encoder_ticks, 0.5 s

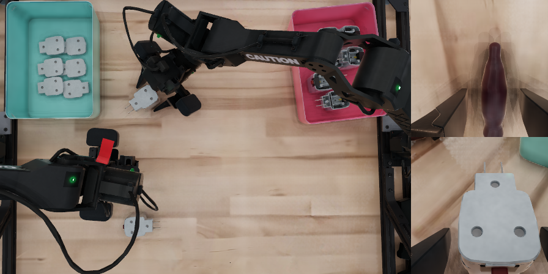R joints -24 144 103 -13 -44 -44, 116 113 26, -47 67 -57, 81 58 1, 61. L joints -11 98 48 -40 1 -6, -53 207 14, -1 0 -100, -100 9 1, 35. Camera -3 3 700, 4 -2 -100, -1 -100 2
1778,3692,3219,1906,1542,1546,61,1925,3158,2593,1590,2056,1977,35

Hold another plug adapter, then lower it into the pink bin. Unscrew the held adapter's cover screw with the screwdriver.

1783,3699,3230,1899,1543,1549,36,1925,3164,2595,1591,2052,1969,14
